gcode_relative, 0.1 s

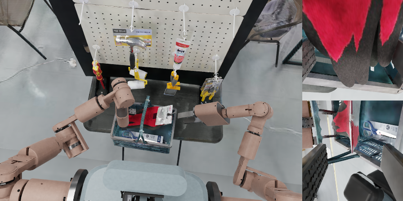R 395 -132 277, 2 82 -58, -6 -57 -82, 51. L 394 144 167, -12 1 -99, -97 -19 12, 72. Camera -27 -12 1422, 40 3 -92, 9 -100 1

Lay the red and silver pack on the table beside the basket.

T1 G91 G1 X0.1 Y3.1 Z-2.7 A-0.1 B0.2 C0.3 S50.3
T2 G91 G1 X0.0 Y0.0 Z0.0 A0.0 B0.0 C0.0 S31.2
